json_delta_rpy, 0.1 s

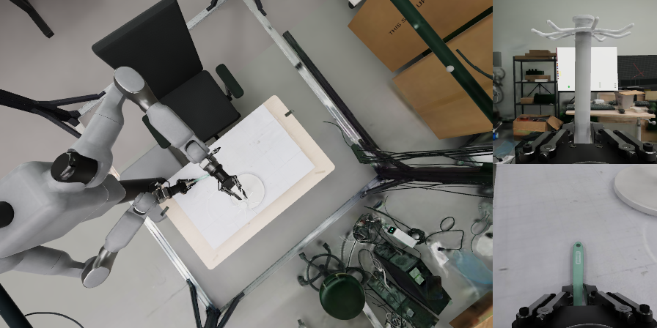R 202 356 8, 16 73 -66, 97 -23 -1, 12. L 444 541 305, 100 10 1, 10 -100 0, 19. Camera 353 634 1073, -4 1 -100, 63 77 -1

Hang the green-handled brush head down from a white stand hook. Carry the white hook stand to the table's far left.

{"right": {"position": {"x": -0.8, "y": 2.1, "z": 1.9}, "rotation": {"roll": 0.4, "pitch": 0.2, "yaw": 0.0}, "grip": 0.00}, "left": {"position": {"x": -0.4, "y": 1.0, "z": 1.6}, "rotation": {"roll": 0.0, "pitch": -0.1, "yaw": 0.4}, "grip": 0.00}}
